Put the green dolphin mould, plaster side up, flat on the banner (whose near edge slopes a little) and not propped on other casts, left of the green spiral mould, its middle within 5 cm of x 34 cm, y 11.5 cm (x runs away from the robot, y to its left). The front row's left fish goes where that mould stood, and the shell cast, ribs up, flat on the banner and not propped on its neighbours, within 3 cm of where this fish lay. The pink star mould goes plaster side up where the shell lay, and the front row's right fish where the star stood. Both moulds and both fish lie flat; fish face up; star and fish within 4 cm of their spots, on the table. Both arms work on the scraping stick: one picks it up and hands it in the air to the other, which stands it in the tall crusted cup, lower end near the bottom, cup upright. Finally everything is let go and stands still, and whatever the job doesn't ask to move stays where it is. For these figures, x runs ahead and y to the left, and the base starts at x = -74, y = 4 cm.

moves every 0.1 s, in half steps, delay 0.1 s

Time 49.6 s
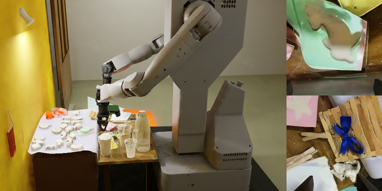C519 R436695767490596475407500537047e537610821 L440719710500600495504495400089e503624634 E500558

L504528499
L504518500
L504508500
L502504500
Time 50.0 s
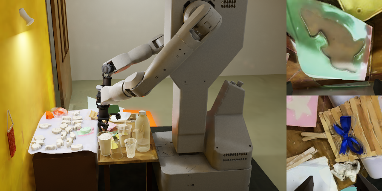C519 R436695767490596475407500537047e537610821 L441722710501600495505495400089e504624636 E500558

L502504500
L502504498
L502504500
L500504498
L500504498
L502504500
L502504500
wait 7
L502510498
L504518497
L504520500
L502520500
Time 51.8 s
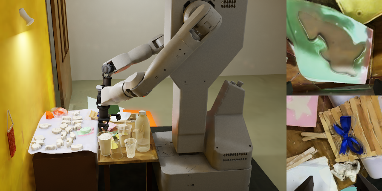C519 R436695767490596475407500537047e537610821 L441724710501600495504495400089e504625636 E500558

L501518504
L499516508
L501516510
L500516514
